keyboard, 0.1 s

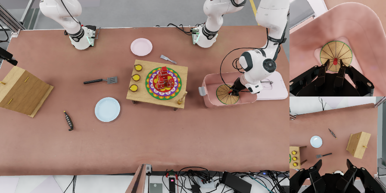R -614 532 353, 3 100 0, -99 3 12, 89. L 599 982 392, 0 100 0, -38 1 -93, 43. Camera 1046, -2 94 34, 100 2 0

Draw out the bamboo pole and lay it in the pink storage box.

L> r5 x1
